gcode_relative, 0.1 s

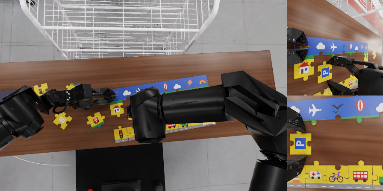R 340 -88 53, 2 1 -100, -100 -10 -2, 55. L 410 4 59, 8 -77 -63, -99 -10 -1, 6. Camera 301 -30 929, 12 -10 -99, -7 -99 9

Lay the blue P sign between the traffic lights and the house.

T1 G91 G1 X0.0 Y0.0 Z0.0 A0.0 B0.0 C0.0 S41.4
T2 G91 G1 X-0.4 Y0.1 Z-0.2 A0.0 B0.0 C0.0 S5.0
